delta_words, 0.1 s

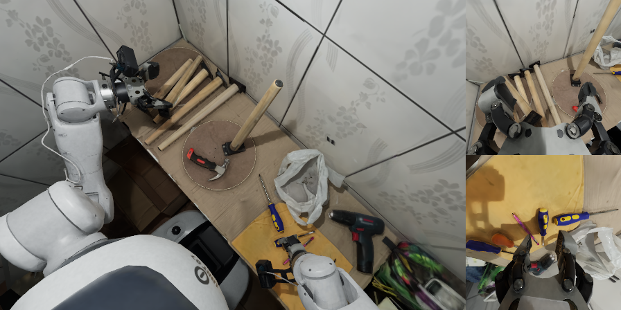R 177 761 -78, -6 98 20, -28 -21 94, 50. L -197 580 390, 90 26 35, 36 1 -93, 120. Camera 840, 0 96 29, 100 0 0

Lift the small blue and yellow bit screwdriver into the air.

R right 1 down 9 away 2 tipaway 0 close 13
